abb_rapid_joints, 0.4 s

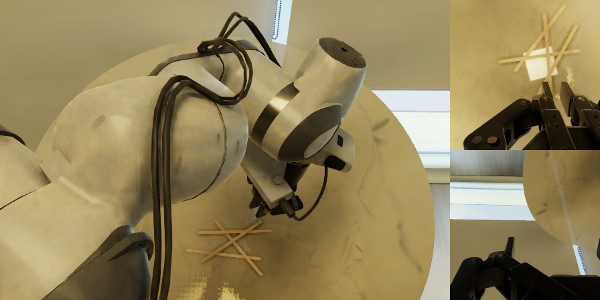R joints -5 -63 -7 -162 -2 126 -10, 342 -362 376, 45 1 -89, -1 100 1, 88. L joints -51 26 8 -108 -2 114 16, 391 -59 96, -21 27 -94, 86 50 -5, 17. Camera -3 -2 958, 51 0 -86, 0 -100 0
T_ROB_R: MoveAbsJ [-4.6,-63.4,-6.6,-161.6,-2.2,125.5,-9.8], vmax, fine, tool0;
T_ROB_R: g_MoveTo 87.5;
T_ROB_L: MoveAbsJ [-51.2,25.9,7.6,-108.2,-1.7,114.0,15.8], vmax, fine, tool0;
T_ROB_L: g_MoveTo 16.8;

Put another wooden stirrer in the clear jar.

T_ROB_R: g_MoveTo 87.6;
T_ROB_L: MoveAbsJ [-52.0,38.0,8.3,-96.7,-1.2,106.8,9.4], vmax, fine, tool0;
T_ROB_L: g_MoveTo 17.2;
